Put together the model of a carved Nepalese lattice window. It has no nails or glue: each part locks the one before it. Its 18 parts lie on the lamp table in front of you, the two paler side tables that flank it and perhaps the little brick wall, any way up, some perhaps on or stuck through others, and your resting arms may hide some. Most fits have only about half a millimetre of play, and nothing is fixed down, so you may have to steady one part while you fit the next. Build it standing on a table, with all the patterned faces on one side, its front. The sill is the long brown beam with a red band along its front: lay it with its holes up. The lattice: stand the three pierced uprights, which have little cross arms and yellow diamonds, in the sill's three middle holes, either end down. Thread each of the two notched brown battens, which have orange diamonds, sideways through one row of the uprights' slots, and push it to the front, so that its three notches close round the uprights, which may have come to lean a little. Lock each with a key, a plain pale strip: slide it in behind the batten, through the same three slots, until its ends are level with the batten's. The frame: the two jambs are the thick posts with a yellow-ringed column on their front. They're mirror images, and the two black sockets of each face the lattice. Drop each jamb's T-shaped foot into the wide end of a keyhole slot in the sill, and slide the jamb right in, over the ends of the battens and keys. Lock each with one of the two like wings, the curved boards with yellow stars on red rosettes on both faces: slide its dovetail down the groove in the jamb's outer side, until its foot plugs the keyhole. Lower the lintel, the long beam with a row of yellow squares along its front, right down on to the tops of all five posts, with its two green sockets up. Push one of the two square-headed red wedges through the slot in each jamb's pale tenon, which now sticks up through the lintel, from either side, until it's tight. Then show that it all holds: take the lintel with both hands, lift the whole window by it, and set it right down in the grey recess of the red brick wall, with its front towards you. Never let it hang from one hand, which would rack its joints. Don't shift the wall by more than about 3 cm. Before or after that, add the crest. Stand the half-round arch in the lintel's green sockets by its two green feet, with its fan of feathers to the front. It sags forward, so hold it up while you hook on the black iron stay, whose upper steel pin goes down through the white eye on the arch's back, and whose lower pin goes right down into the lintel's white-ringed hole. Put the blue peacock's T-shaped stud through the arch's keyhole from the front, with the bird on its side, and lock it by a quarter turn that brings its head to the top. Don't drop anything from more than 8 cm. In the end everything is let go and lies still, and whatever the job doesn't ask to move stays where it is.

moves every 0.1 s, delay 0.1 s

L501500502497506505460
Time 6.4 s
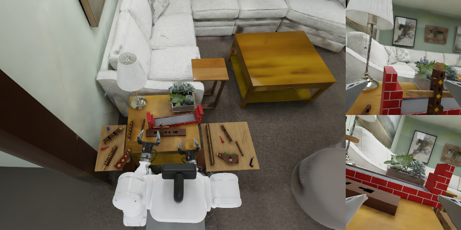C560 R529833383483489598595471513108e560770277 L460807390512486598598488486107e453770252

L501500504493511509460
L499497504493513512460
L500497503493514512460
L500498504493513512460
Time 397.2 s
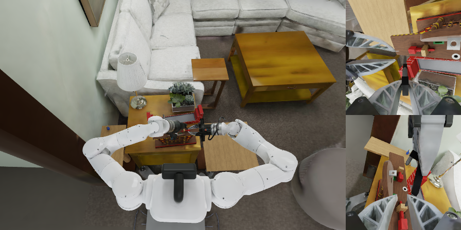C560 R527778376414548518495457590021e622703300 L519768382550577540414548514007e409718321

R486537492507493504500 L494504501501496510494
R492525493502496501500 L492505501502495512494
R498512496 L489506503502493515494
R501504499 L489507503502492516494
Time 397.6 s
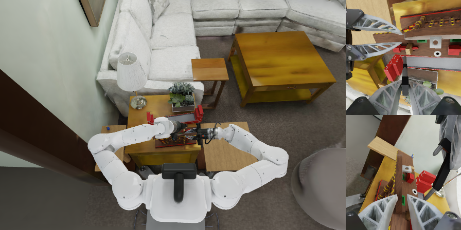C560 R523788374411543515490450586021e619709306 L514771382532583545406533507007e415717327

R502503500 L490506505502492515494
R502503500 L489507504502493515494e527480521
R502503500 L488507504502492516494e528475521
R501502499 L490506506502495512494
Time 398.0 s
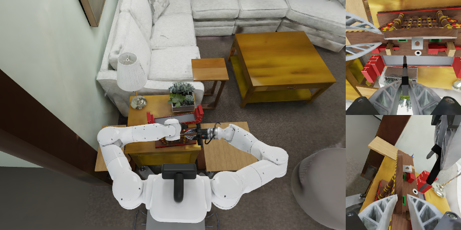C560 R523788374411543515490450586021e619709306 L509774384508587549401512495007e425713335

R501502499 L496507506501498507494
R501502500 L495508506501498505494e509484506
R502503500 L496507504501498503494e507479505
R502503500 L495503506501499503494
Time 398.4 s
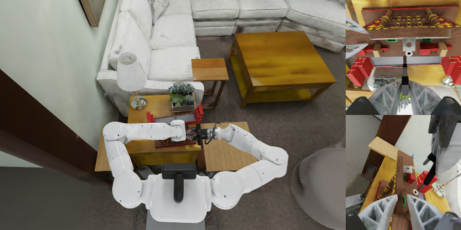C560 R523788374411543514490450586021e619709306 L507778385498586550400503491007e431708339

R502502500 L496503505501499503494
R502502500 L498503503e507484503
R502502500 L498504501e506479503
R502502500 L497502504
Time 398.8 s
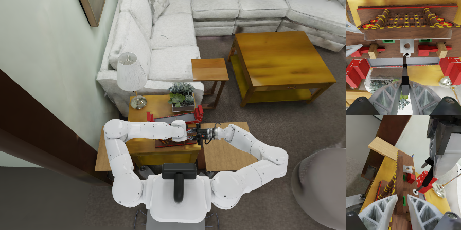C560 R523788374411543514490450586021e619709306 L507779386496586550401501489007e433703340

R502502500 L498502503
R502502500 Le504489501
R502502500 Le504489501
L498498502
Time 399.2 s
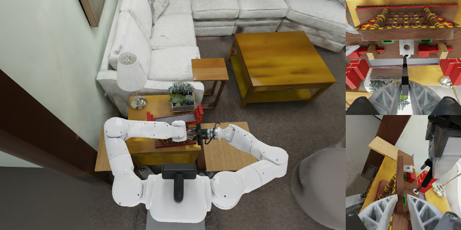C560 R523789374411543515490450586021e619709306 L507780386495586551401501489007e434699340

L499499501
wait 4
R493505500501500500500
R487509500502499501500
R488507499
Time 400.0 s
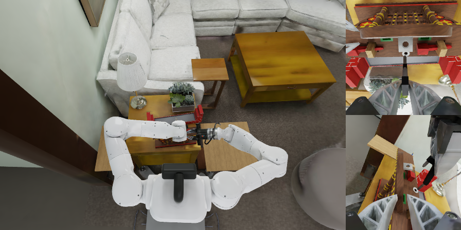C560 R522790374411543515490449585021e619709306 L506780387495586551401500490007e434698340

R489506499
R488504501
R488504501
R493502500500500500479
